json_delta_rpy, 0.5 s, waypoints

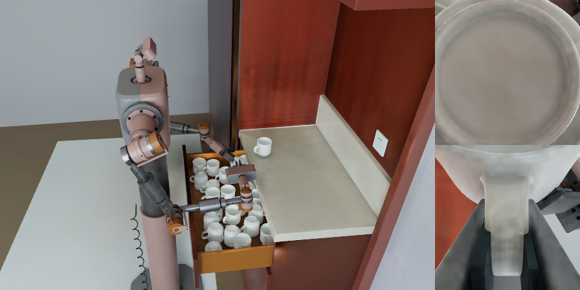R 434 -29 268, 6 98 -18, -99 4 -13, 9. L 436 29 227, 47 -88 -2, -59 -34 73, 75. Camera 111 -1554 1440, 12 82 -56, 99 -14 0

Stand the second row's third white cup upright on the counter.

{"right": {"position": {"x": -0.1, "y": 0.1, "z": -0.1}, "grip": 0.00}, "left": {"position": {"x": 0.1, "y": 0.0, "z": 0.3}, "rotation": {"roll": 0.0, "pitch": 0.0, "yaw": 0.5}, "grip": 1.00}}
